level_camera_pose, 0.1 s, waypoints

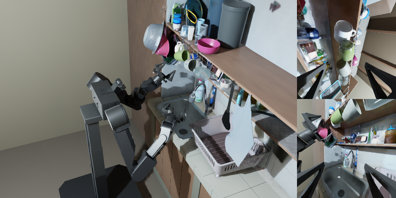R 179 1059 1460, 40 -33 85, 91 0 -42, 99. L 139 895 1676, 71 -67 21, -64 -74 -20, 99. Base. Camera 1518, 0 56 83, 100 0 0
R545765615540467585591500458099 L535724669571433521436426480099 B500500500

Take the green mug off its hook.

R545765615541467585590502457099 L537722669570432522435427480099
